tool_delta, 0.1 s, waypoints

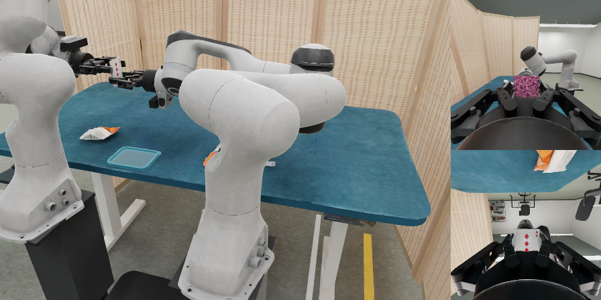R -363 372 1148, -96 0 29, -29 -1 -96, 53. L -367 335 1151, 95 0 -30, -30 -1 -95, 69. Camera 576, 0 50 87, 100 0 0

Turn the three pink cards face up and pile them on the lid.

R498498495500500500487 L500501495501500500501
